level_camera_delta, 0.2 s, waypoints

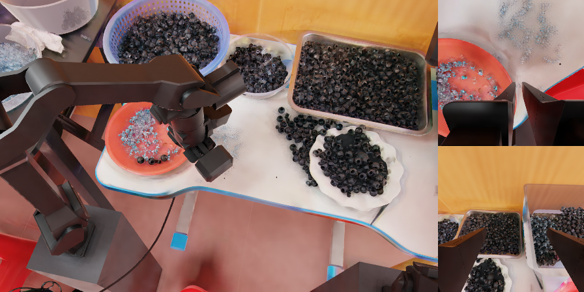R 397 414 400, 18 61 77, 98 -2 -21, 86. L -52 665 351, 1 100 8, 63 5 -78, 7. Camera 712, 0 88 48, 100 0 0

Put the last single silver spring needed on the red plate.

R500500500500500500500 L440501525499500499493
